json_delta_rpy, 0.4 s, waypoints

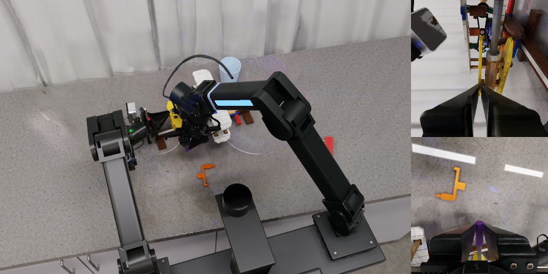R 359 58 98, -2 26 -97, -5 96 26, 14. L 490 90 106, 40 -91 -3, 0 3 -100, 3. Camera -237 174 1146, 50 -14 -85, -28 -96 0

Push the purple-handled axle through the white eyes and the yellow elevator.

{"right": {"position": {"x": 9.4, "y": 0.2, "z": 0.3}, "rotation": {"roll": -0.3, "pitch": -0.4, "yaw": -0.4}, "grip": 0.13}, "left": {"position": {"x": 0.3, "y": -0.1, "z": 0.3}, "rotation": {"roll": 0.0, "pitch": 0.0, "yaw": -0.2}, "grip": 0.21}}
